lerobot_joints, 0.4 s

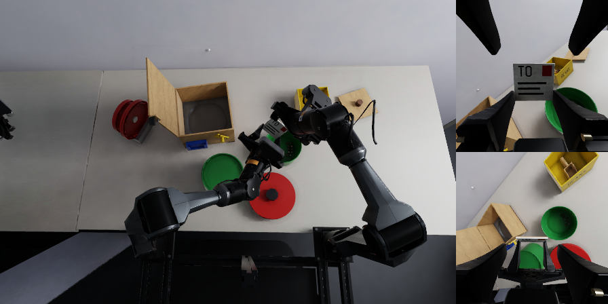R joints 24 87 -81 8 64 56, 325 -124 274, 34 28 -90, -48 -77 -42, 84. L joints -66 110 -62 -67 -45 70, 322 -83 202, 88 -38 -29, -48 -77 -42, 63. Camera -1 1 1031, 30 5 -95, 1 -100 -5
{"right_j1.pos": 24.2, "right_j2.pos": 87.0, "right_j3.pos": -80.9, "right_j4.pos": 7.8, "right_j5.pos": 63.9, "right_j6.pos": 56.5, "right_grip.pos": 84, "left_j1.pos": -66.5, "left_j2.pos": 110.3, "left_j3.pos": -61.9, "left_j4.pos": -67.0, "left_j5.pos": -44.6, "left_j6.pos": 69.6, "left_grip.pos": 63}

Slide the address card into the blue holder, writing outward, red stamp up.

{"right_j1.pos": 25.8, "right_j2.pos": 89.1, "right_j3.pos": -79.0, "right_j4.pos": 6.6, "right_j5.pos": 60.0, "right_j6.pos": 57.9, "right_grip.pos": 85, "left_j1.pos": -66.5, "left_j2.pos": 110.3, "left_j3.pos": -61.9, "left_j4.pos": -67.0, "left_j5.pos": -44.6, "left_j6.pos": 69.6, "left_grip.pos": 22}
